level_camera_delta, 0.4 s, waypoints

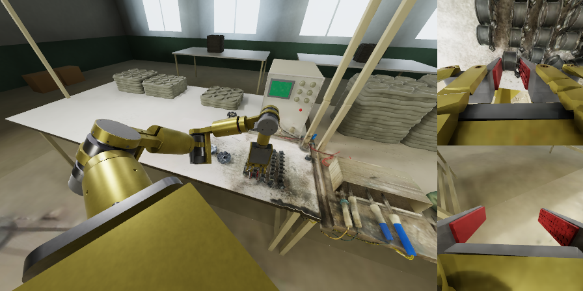R 717 932 -21, 59 65 48, 62 0 -78, 83. L 182 600 475, -1 100 0, 99 0 -17, 26. Base. Head 50 40. Camera 651, 0 64 77, 100 -1 0

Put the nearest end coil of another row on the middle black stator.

R500500500 L500465499500499500474 B500500500 E499500
